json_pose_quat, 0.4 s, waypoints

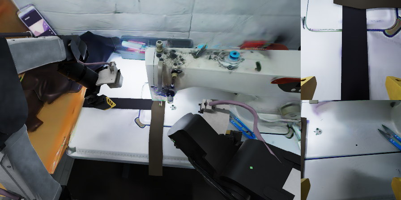R 225 -101 124, 66 -6 -75, -8 -100 2, 93. L 369 186 61, 4 -58 -82, -100 -3 -4, 79. Camera 47 5 567, 51 9 -85, 9 -99 -4
{"right": {"position": [0.225, -0.101, 0.124], "rotation": [0.022, 0.935, -0.032, 0.353], "gripper": 0.093}, "left": {"position": [0.369, 0.186, 0.061], "rotation": [0.200, 0.679, -0.668, 0.229], "gripper": 0.079}}

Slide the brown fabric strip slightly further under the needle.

{"right": {"gripper": 0.094}, "left": {"position": [0.366, 0.182, 0.045], "rotation": [0.212, 0.680, -0.671, 0.208], "gripper": 0.078}}
